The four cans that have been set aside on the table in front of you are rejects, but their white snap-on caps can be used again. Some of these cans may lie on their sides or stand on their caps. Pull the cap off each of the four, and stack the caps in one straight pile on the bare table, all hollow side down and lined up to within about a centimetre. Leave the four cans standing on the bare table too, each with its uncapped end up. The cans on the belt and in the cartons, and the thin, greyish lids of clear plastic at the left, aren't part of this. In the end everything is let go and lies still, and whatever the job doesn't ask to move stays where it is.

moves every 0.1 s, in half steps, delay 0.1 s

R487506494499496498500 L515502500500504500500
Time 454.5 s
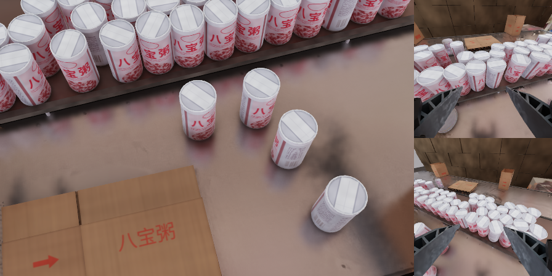C565 R570627389449557564579502561082e622595272 L402659341499557582600500501083e401615211

R474512488498490493500 L530506499498508499500
R439524475496474486500 L567514500496524499500
R412532465494464479500 L596518502494538498500
R392536456492454477500 L613520505494548498500
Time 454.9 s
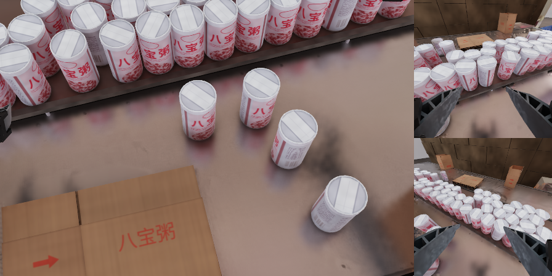C565 R561632384446565554569496572082e619597276 L414662341512559580599499485083e401616213

R384536454492446477500 L617522508497554497500
R382536454492444479500 L619522513499554496500
R382534455493444481500 L619522515501554496500
R382536454494444486500 L623522517504554495500
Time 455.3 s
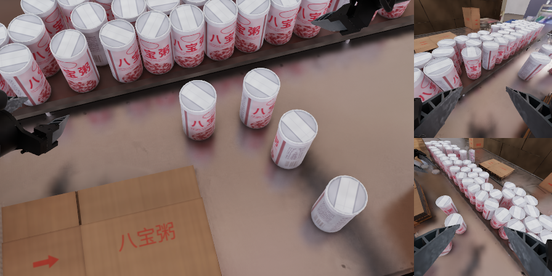C565 R540641374442577528535492593082e610599286 L438667343543560568585497448083e404618223

R383538452493442489500 L621524516506552494500
R386544448492442491500 L621524514509552492500
R386546448492442493500 L621526514509554492500
R394546449493446496500 L614526512509550490500
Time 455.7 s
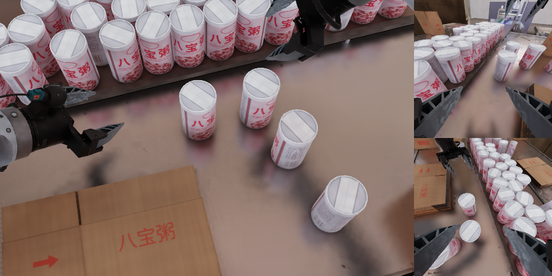C565 R519650363442582499494496600082e596601297 L462672344569553549559497419083e410622237

R402544451494450498500 L603524511511546491500
R431532464494466498500 L572520505508530494500
R453522477496480501500 L548512506503516497500
R480510492499492502500e483490509 L520506502501508498500
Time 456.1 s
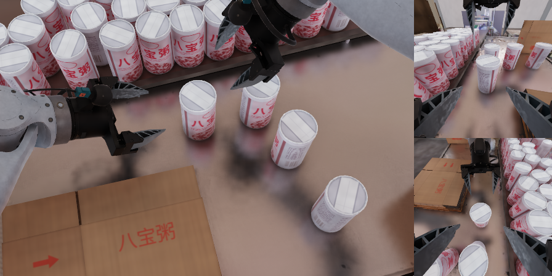C565 R504657356445582482469500595082e584602303 L478676346581547534539500408083e419624248

R493504496e494488505 L510502501
R503500503
hold
hold
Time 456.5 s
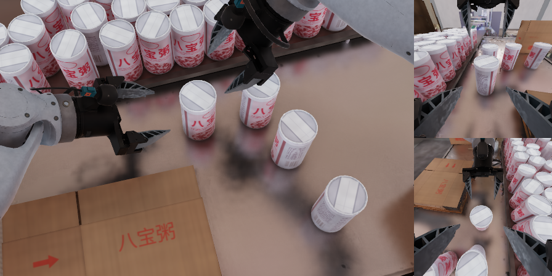C565 R503657355445581481468500595082e583601304 L479676346582547533538500407083e421625250

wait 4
R493508496 L506506502
R486518491 L514512502
R472542481 L532526506
R460558475 L545538510
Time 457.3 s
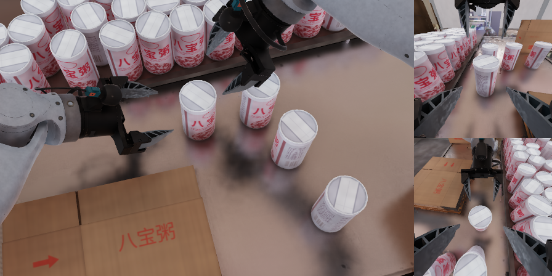C565 R501660355445582483469499595082e582603304 L481678347582547533538500407083e423626252

R456564474 L557544513
R459558477e470516503 L562542517
R471542485e476508503 L557534518
R484526491 L550528515
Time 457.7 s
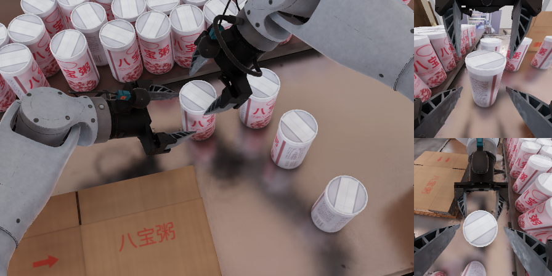C565 R494671351445582482468500595082e578606304 L493686350582547533537500407083e430628256

R490510497498500499460 L532520512
R495506496498498499460 L520512508
R497502497500498500460 L506504506502498501460
R499502498500500500460 L501500502502498501460
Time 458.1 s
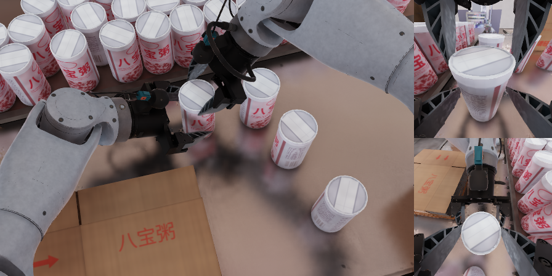C565 R493672351445582481467500595064e576607304 L497689352582547533538500407070e435629259

R499502498500500500460 L500500500500500500460
R501502498498500499460 L501502498498500499460
R500494500 L501502498498500499460
R500486500 L501502498498500499460
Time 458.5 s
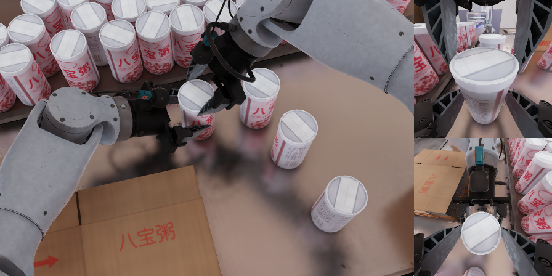C565 R493672351445582481467500595064e577606304 L497688352582547534538501407062e435629259

R500470500
R498454499
R498452501 L496504501499500502522
R498462501 L496502501500500500522
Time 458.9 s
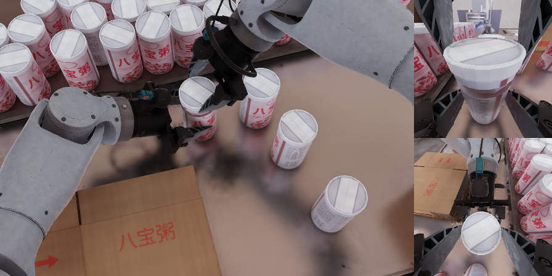C565 R493666351446582481467501595064e577605304 L498688352582547533537500407064e436629259

R500484500 L498500501500500500519
R500492500 L502496501
hold
hold
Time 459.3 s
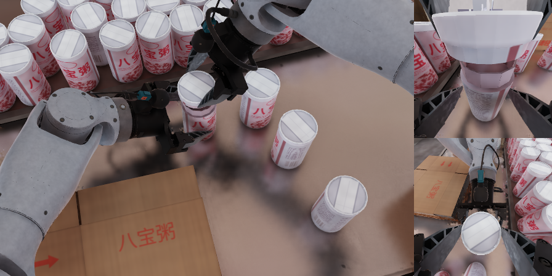C565 R493665351446582481467501594064e578603305 L497689352582547533538500407082e436629259

hold
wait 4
R513494504498504499490 L495498496
R529490509494508498490 L489494495
R566478524494520494490 L472488489
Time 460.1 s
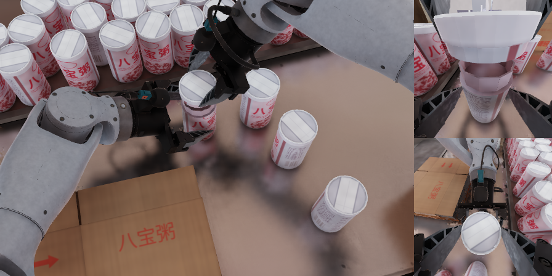C565 R495663351446582480469503595064e581602304 L497688351582547533537500407082e434629258

R595468537495528490490 L459482485
R620466545495536488490 L449478482
R630470548498542487490 L448476480
R634486547500550485490 L459482485
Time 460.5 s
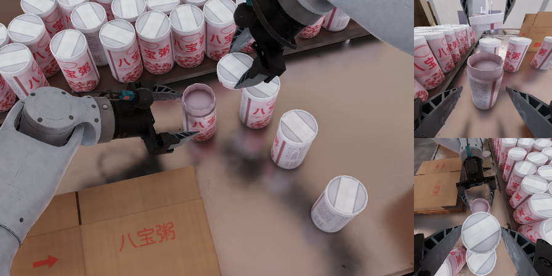C565 R516658358449585489493509599064e591599300 L489683348582547533537500407082e428628255

R633496549502556486490 L470490489
R625524542502562488490 L485496493
R616546538503568490490 L492500498
R597576524506568495490e559522445 L496502499
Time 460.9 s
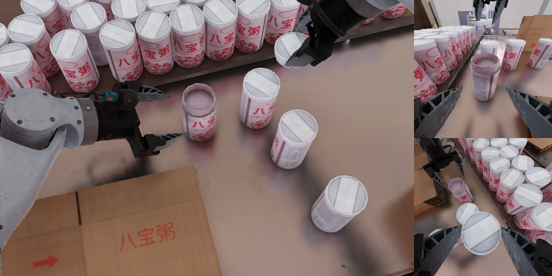C565 R540660369456589513538505592064e604599292 L486681347582547533537500407082e425627252

R580594518509570499490e549534444 L496504499
R563614507508570500490 L496502499
R544624501511568505490 L498502499
R525628493510560507490
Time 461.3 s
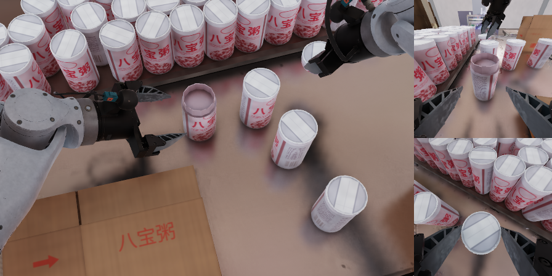C565 R552677375467585542578499563064e611607282 L485681347582547533537500407082e425627252

R514624488510554509490
R498594485504526507490
R495566484497506503490
R499532496
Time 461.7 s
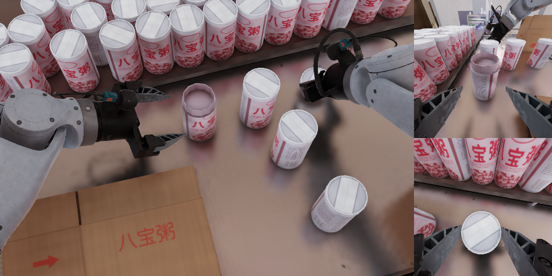C565 R554695374475581552590501543064e611616278 L485681347582547533537500407082e425627252

R499520498
R499512498501500498519
R499508498501500498519
R499504498500500500517
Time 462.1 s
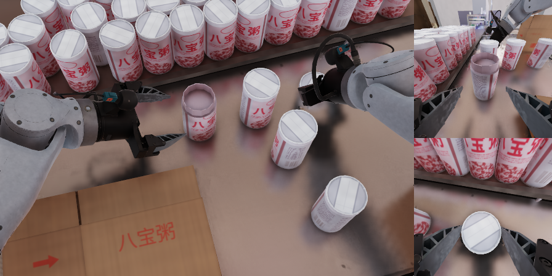C565 R554697373475582552590500543079e610617278 L485681347582547533537500407082e425627252

R496504499
R498504499
R499504498
hold
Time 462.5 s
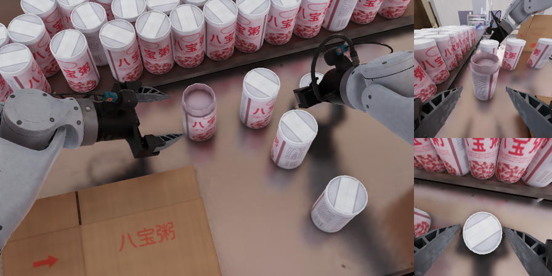C565 R554697373475582552590500543081e610617278 L485681347582547533537500407082e424627252

hold
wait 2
R501492496 L492488491502496501500
R502484492 L486476485503494503500
R511464478 L483454466510478507500
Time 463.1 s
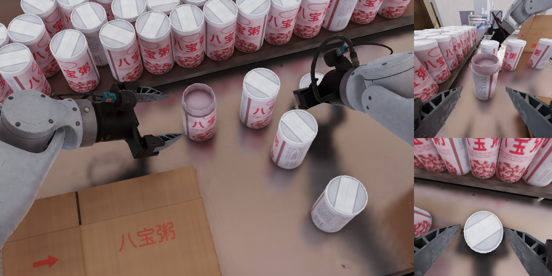C565 R553696372475582552590501543081e611615277 L484680345580548535540501408082e420627246

R518448468500498500500 L484436451517464512500
R524428470492468493500 L520440422517456512500
R527416475483440486500 L553450416516450509500
R524400489487434488500 L602474412512460502500
